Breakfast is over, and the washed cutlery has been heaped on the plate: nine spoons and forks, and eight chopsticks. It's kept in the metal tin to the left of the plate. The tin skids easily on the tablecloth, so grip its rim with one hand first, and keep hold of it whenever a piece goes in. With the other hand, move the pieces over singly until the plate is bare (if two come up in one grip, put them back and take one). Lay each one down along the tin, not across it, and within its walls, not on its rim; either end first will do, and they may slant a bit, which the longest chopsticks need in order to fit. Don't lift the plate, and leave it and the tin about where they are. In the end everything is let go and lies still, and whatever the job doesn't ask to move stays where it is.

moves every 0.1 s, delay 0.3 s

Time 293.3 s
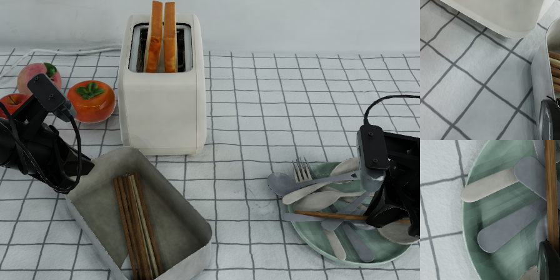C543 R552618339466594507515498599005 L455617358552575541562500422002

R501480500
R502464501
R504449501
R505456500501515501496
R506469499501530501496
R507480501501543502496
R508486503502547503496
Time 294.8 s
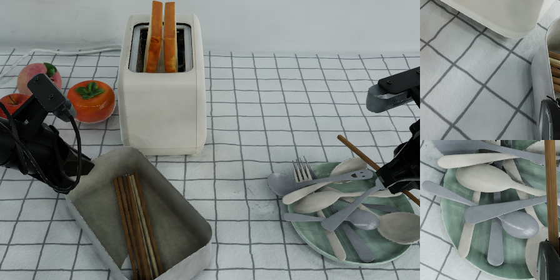C543 R555600340487592536593499537005 L455617358552575541562500422002

R503494503
R503494503
R502494502
R502494502
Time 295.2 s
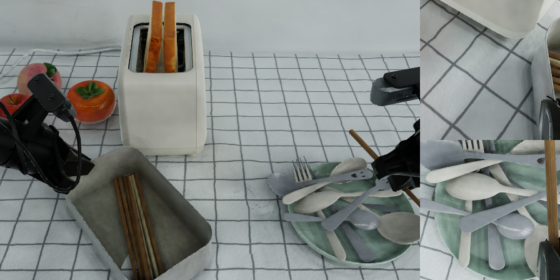C543 R555600340488592536594500533005 L455617358552575541562500422002

R502494503
R502494503
R502494502
R502494503
R502494503
R502494503
R502494502
R503494503
R503494503
R502494503
R502494502
R502494502
R502494503
R502494503
R502494503
R503493503
R503494503
R489495502
R476495502
R455496502503500502496
R440498503503500503496
R429501504502500503496
R424502504502501504496
R422502503502501504496
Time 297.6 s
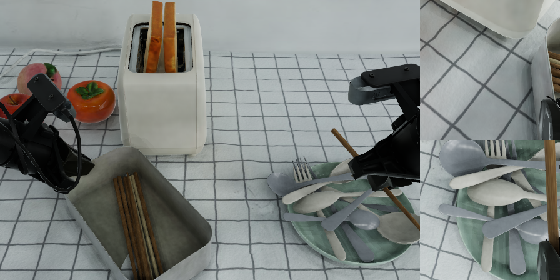C543 R543599339486592537594501533005 L455617358552575541562500422002

R421502502502501504496
R421502503502501503496
R422503502501501503496
R424505500
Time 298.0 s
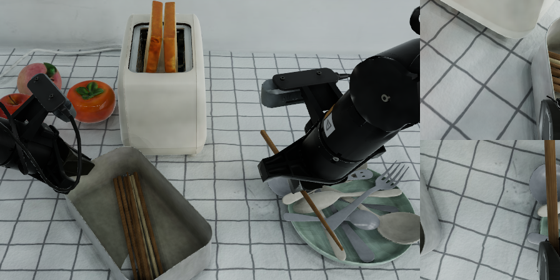C543 R517601339482591538594504533005 L455617358552575541562500422002

R425506499500501502496
R432506499
R439506500500502502496
R459510501
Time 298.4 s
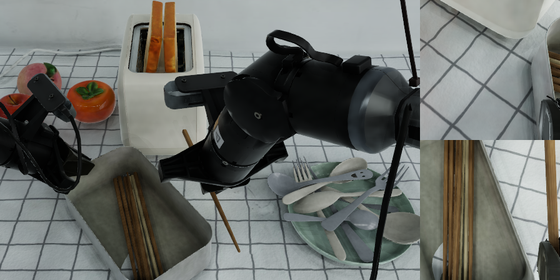C543 R490603340479590539594508533005 L455617358552575541562500422002

R475516501
R490521502
R497524504
R499524504
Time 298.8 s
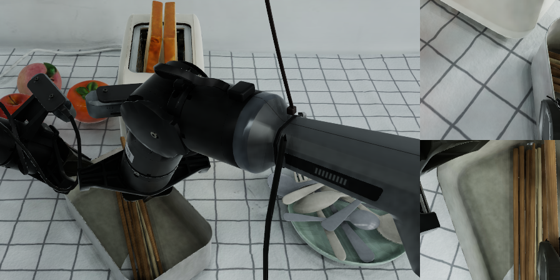C543 R472607339477589538594511533005 L455617358552575541562500422002

R499525504
R499526503
R499525504
R499516503
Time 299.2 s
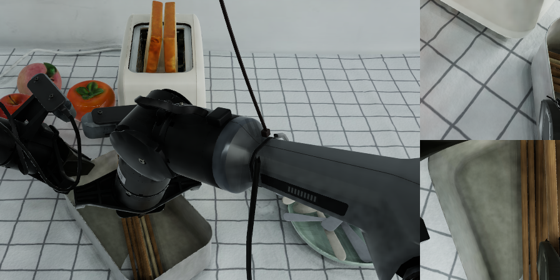C543 R472616339478590538594510531005 L455617358552575541562500422002

R500507503
R500501503
R500499503
R500498503
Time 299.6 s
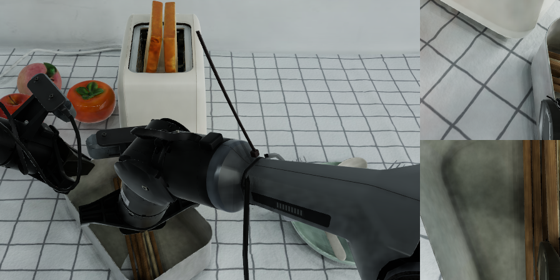C543 R472622339479590538595509531005 L455617358552575541562500422002

R500499503
R500499503502499500514
R500499502502499500509
R500499502502499500505
R501498502
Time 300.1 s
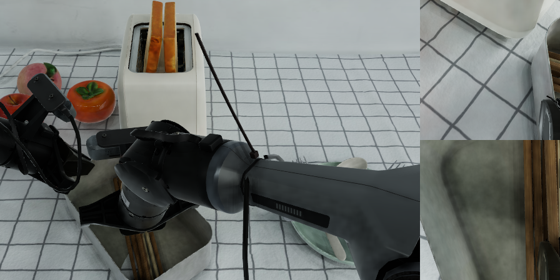C543 R472622339478590538594510531007 L455617358552575541562500422002

R501497503
R500497503
R500497503
R500497503
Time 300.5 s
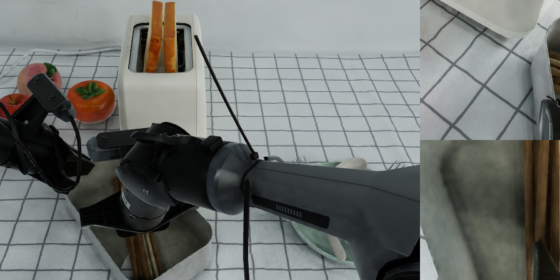C543 R472623339478590538594510532013 L455617358552575541562500422002

R500497503
R500497503
R500496503
R500497502
R500497502
R500498501
R500498501
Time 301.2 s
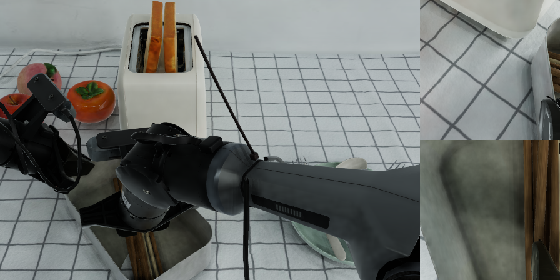C543 R472623339478590539594509532013 L455617358552575541562500422002

R500498501
R500498501
R500498501
R500498501
R500498501
R500498501
R500498501
R500498501
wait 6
R500485500
R500471500
R505453500500501500510
R510442498499500499510
R528456496502487497505
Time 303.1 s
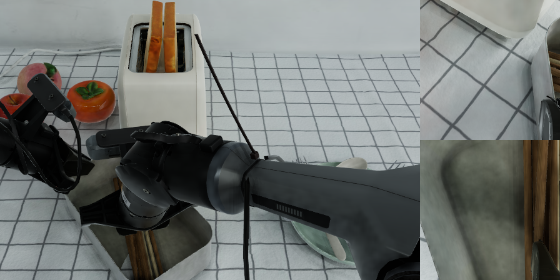C543 R472620340478589540594509532013 L455617358552575541562500422002

R544474496505473495500
R561494498507464494500
R569504501509460494500
R572507501509460495500
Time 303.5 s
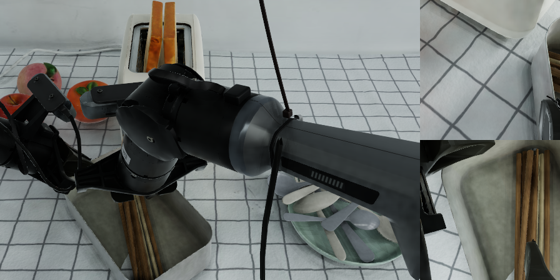C543 R478603339474588540590506544023 L455617358552575541562500422002

R573507500510460495500
R566506499510459496500
R560506498510458496500
R556506497509458496500
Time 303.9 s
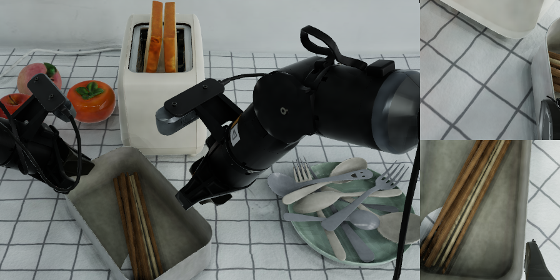C543 R502604339464587532562497578023 L455617358552575541562500422002

R557507494508457496500
R549507492506463497500
R540506491504469498500
R522504492501482499500
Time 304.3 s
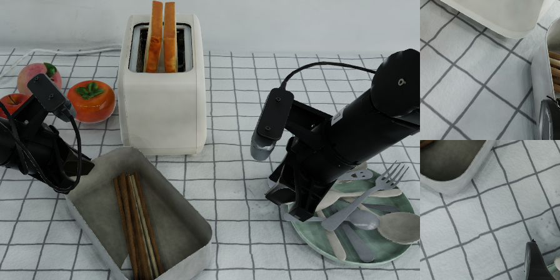C543 R523606341455586524522484596023 L455617358552575541562500422002

R508503492499491500500
R500503494497497501500
R498503494497498502500
R497503494497499502500
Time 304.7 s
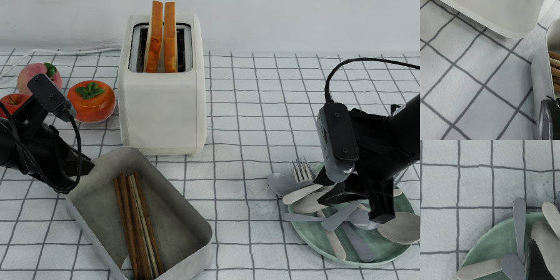C543 R534606341452586518496478597023 L455617358552575541562500422002

R497503494497499502500
R497503494497499502500
R497503494497499502500
R497503494496499502500
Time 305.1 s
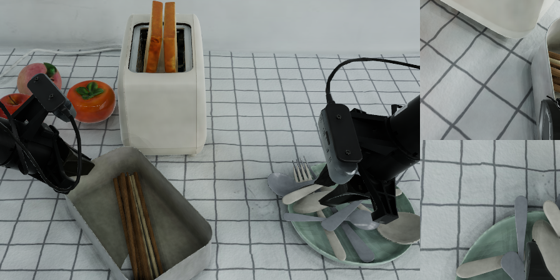C543 R534606340452586517496478597023 L455617358552575541562500422002

R498503494496500501500
R498503494496500501500
R498503495497500502500
R498503495497499501500
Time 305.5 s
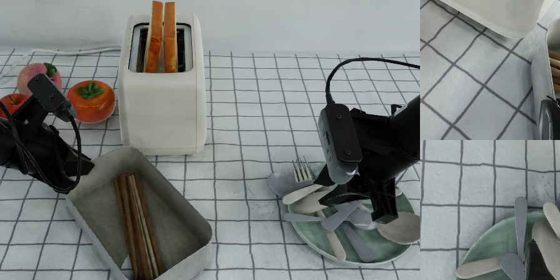C543 R534606340452586517495478597023 L455617358552575541562500422002

R498503495497499501500
R498503495497500502500
R498503495497500502500
R498503495497500501500
R498503495497500501500
R498503495496500501500
R498503495497499501500
R498503495497499501500
R498503495497499501500
R498503495497500501500
R498503495497500501500
R498503495497500501500
R498503495497499501500
R497513496497500501500
R496522496497500501500
R495525497
R495525499
R494521500
R493518500
R494515499
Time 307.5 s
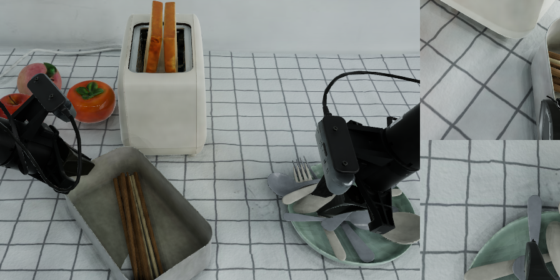C543 R534612339452586515495481598023 L455617358552575541562500422002

R494513499
R494513498
R493513498
R493513498
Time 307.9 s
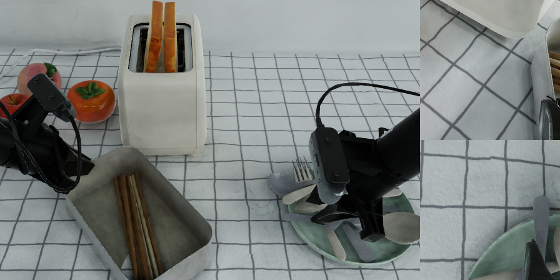C543 R532615340452586515495480598023 L455617358552575541562500422002

R494511498
R496509498
R497507497
R498506497
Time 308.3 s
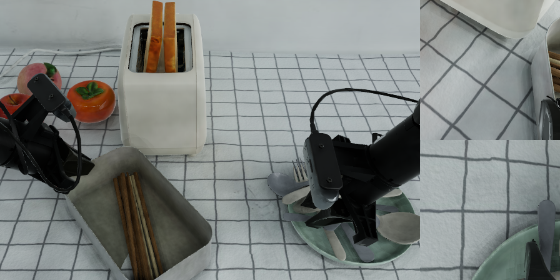C543 R531618340452586515495480598023 L455617358552575541562500422002

R498506497
R497505497
R497505497
R498505497
R498505497
R498505497
R498506497
R498505497
R498505498
R498504498
R498504498
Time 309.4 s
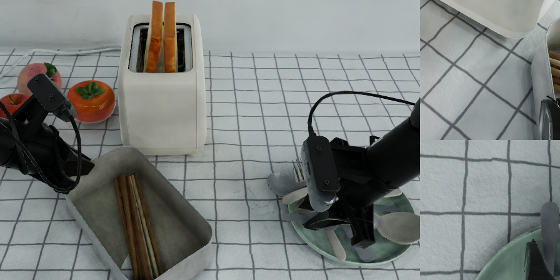C543 R531619340451586515496481598023 L455617358552575541562500422002

R498503498
R498503498
R498503498
R498503498
R498503499
R499503499
R499503499
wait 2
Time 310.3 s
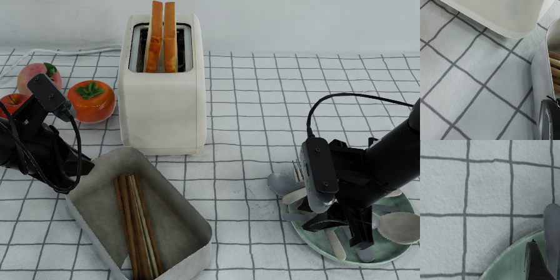C543 R530619340451586514496481598023 L455617358552575541562500422002

R500501499500500500477
R500501499500500500477
R500501499500500500490
R500501499500500500490
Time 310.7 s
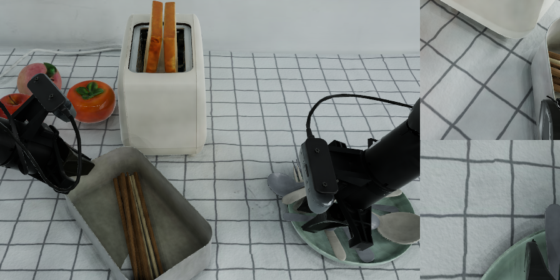C543 R530619339451586514496481598010 L455617358552575541562500422002

R500501500500500500490
R493499499
R486497499
R480495499
R478494499
R479493501
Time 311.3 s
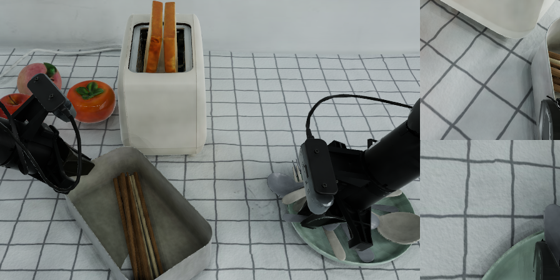C543 R529619339451586515496481598010 L455617358552575541562500422002

R480493502
R483490503
R486487503
R492479503
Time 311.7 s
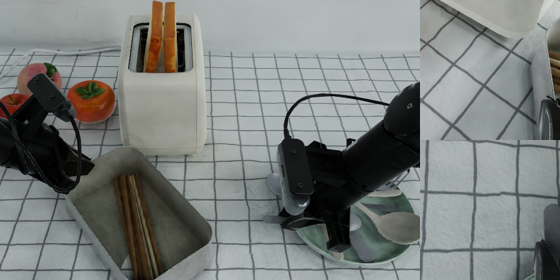C543 R522618338451586513495482598010 L455617358552575541562500422002

R497472503
R501466503
R502462502
R504468503498515501490
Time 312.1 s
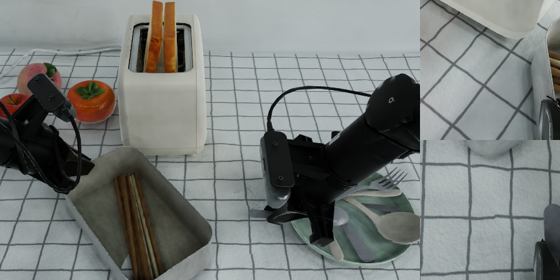C543 R518615339452586515496481598010 L455617358552575541562500422002

R505475503494530501490
R506480505492542502490
R505483505492547502490
R506484507492548501490
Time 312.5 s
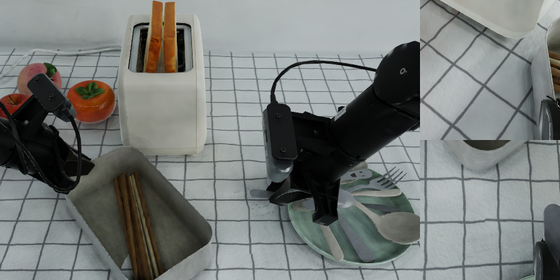C543 R519605339453587518508484598010 L455617358552575541562500422002

R507484508492549501490
R508483509493549501490
R508480510494549502490
R506483507496534501490
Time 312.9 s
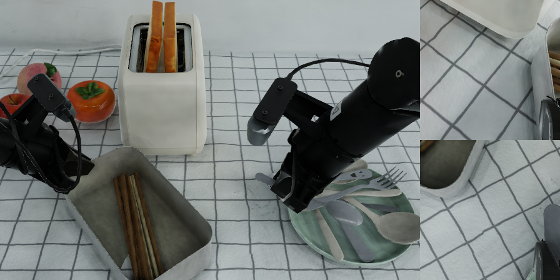C543 R520603340467590528556495582010 L455617358552575541562500422002

R505487504499518501490
R504492502501506500490
R502493502
R502493502
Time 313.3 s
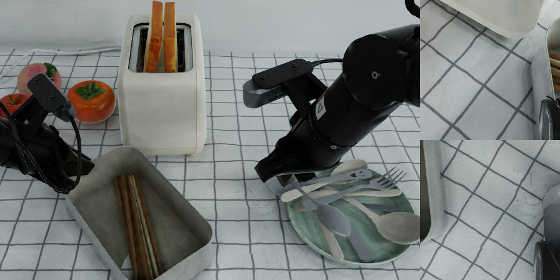C543 R521599342480592534585499552010 L455617358552575541562500422002

R502493502
R502493502
R502493502
R502493502
R501494502
R501495501
R500496501
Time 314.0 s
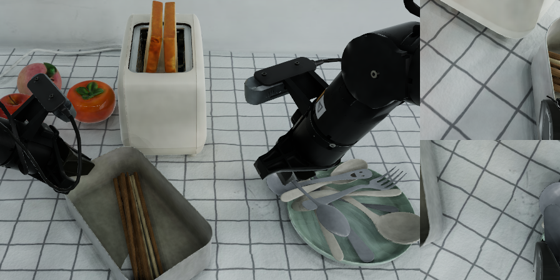C543 R521599342480592535586499552010 L455617358552575541562500422002

R500497500
R500498500
R500498501
hold
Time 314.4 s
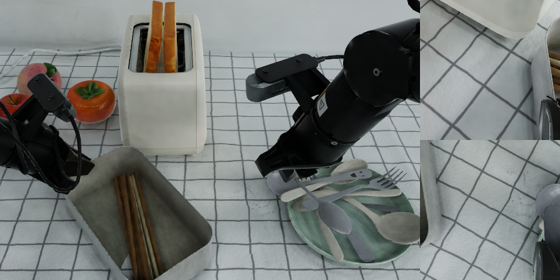C543 R521598343480591536586499551010 L455617358552575541562500422002

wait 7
R487500501501499501490
R474500502502498502490
R452501504504496503490
R437506505505494504490
R425508507506494506490
R420509508506494506490
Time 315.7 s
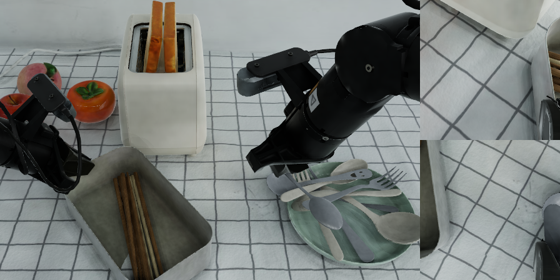C543 R515596343478590537585499553010 L455617358552575541562500422002

R420509508506495506490
R422510508506495506490
R437517506505496505490
R451522505504497504490
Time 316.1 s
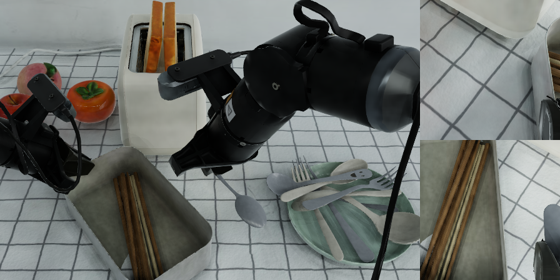C543 R490598345470586541580499559010 L455617358552575541562500422002

R472531504503498503490
R485535504
R493538504
R496541502
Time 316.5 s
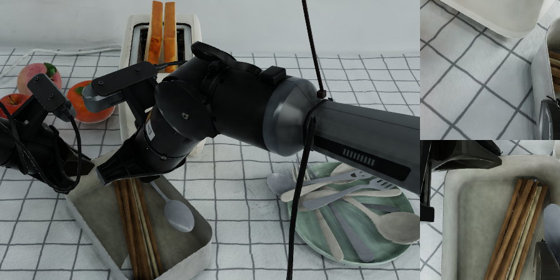C543 R473604346465583543578500563010 L455617358552575541562500422002

R497541501
R497539501
R498527500
R498516500
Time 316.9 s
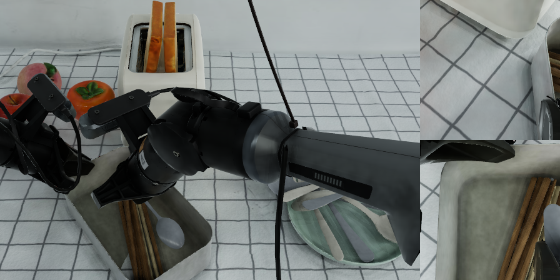C543 R472615347464582544578500563010 L455617358552575541562500422002

R499508500
R498506500
R499506500
R499506500
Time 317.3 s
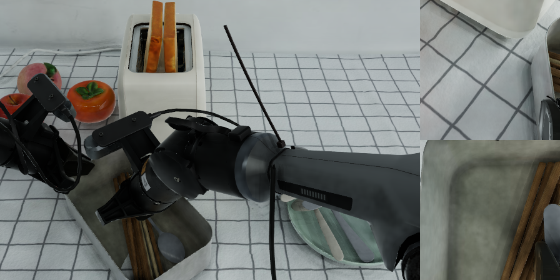C543 R471620347465582544578500563010 L455617358552575541562500422002

R499506500500500500514
R499506500500500500509
R499506500500500500506
R499506499
R498506499
R498506499
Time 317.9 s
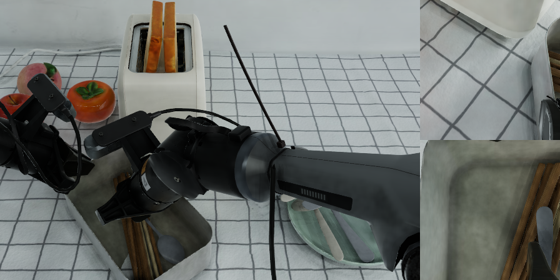C543 R472620347465582545578500563019 L455617358552575541562500422002

R498506499
R498506499
R498506499
R498505499
R499503500
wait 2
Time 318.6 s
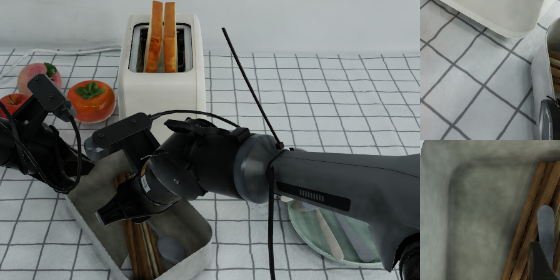C543 R471622347465582544578500563019 L455617358552575541562499422002

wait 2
R500487500
R501474500
R505455499
R509440499
R525447500496513503507
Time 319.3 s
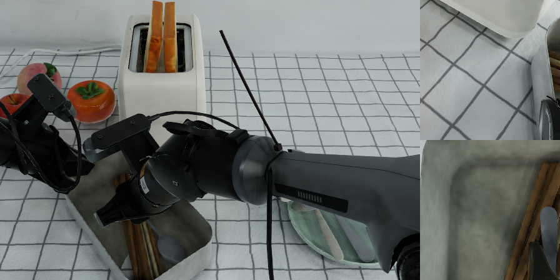C543 R471621347465582545578499563019 L455617358552575541562499422002

R540463502492525505507
R556483504488536506500
R567497506487540505500
R574501506487542504500
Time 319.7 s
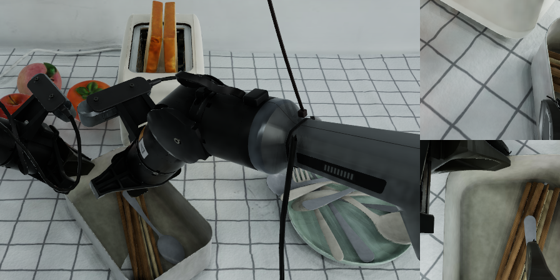C543 R474604346466582546583503556025 L455617358552575541562499422002

R576501506487542505500
R579500506488542505500
R582500505488541505500
R575501503488541505500
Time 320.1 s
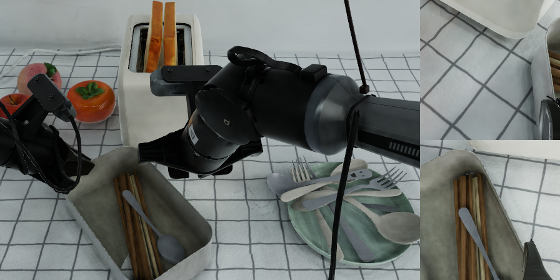C543 R495604349482587546598513513025 L455617358552575541562499422002

R567501502488541505500
R560501500488541505500
R559502498487542506500
R560501498487542506500
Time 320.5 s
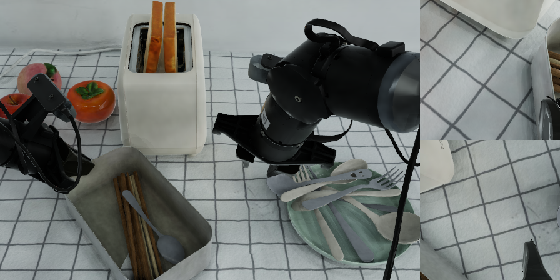C543 R519604352497591541593518467025 L455617358552575541562499422002

R561500499488542507500
R554499499490536506500
R546500498491530505500
R528500497493518503500
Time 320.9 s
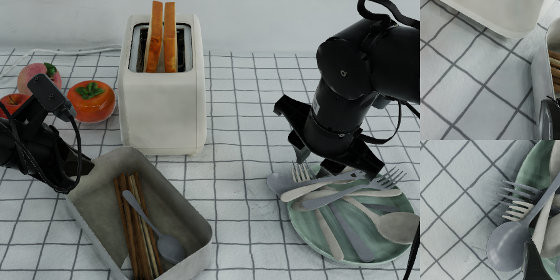C543 R537605353507596528567516427025 L455617358552575541562499422002

R513500496495509501500
R505502495496504500500
R502502495497502500500
R502501495497502500500
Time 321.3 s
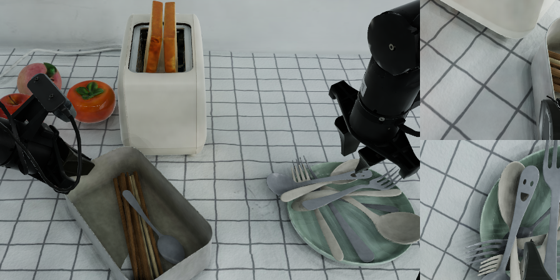C543 R549605354509597521546515413025 L455617358552575541562499422002

R502501495497501500500
R501501495497501500500
R501501496497501500500
R501501496497502500500
R501501495497502500500
R502501495
R502501495
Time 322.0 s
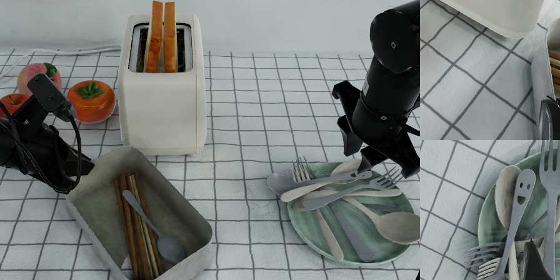C543 R548605354509597521546514412025 L455617358552575541562499422002

R502501495
R501501495
R501501495
R501501496
R501501497
R501501497
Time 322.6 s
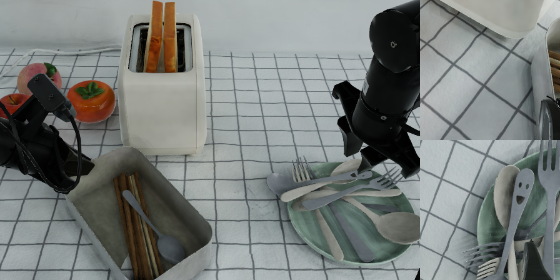C543 R549605353510598520546513412025 L455617358552575541562499422002

R500501498
hold
hold
hold
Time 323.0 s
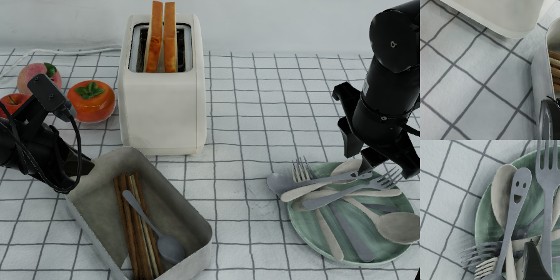C543 R549605353510598519545513412025 L455617358552575541562499422002

R501500498
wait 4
R500510499495500499500
R501518499491500498500
R501521498490500497500
R502520498491499497500
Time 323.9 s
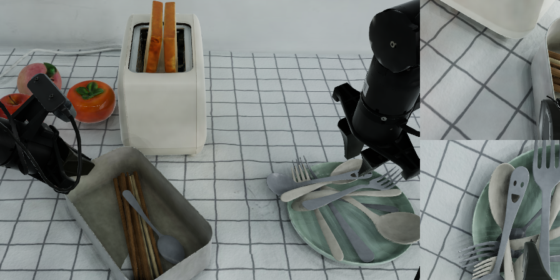C543 R548605353510598518545512411025 L455617358552575541562499422002

R502516499494499498500
R502513500496499499500
R502510500497499499500
R502509500
